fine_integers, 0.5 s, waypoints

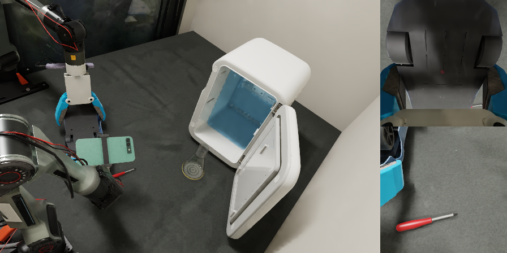R 164 -132 42, 11 75 -65, 99 -14 0, 105. L 185 20 54, 0 -23 -97, 99 -13 3, 129. Camera 14 -653 786, 52 50 -69, 83 -50 27
16439,-13247,4236,-18486,-15996,-8535,10530,18462,2010,5444,22270,19484,-2312,12921

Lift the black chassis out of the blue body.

16133,-12988,4523,-18286,-15979,-8520,7874,18454,2013,5295,22292,19515,-2312,9007
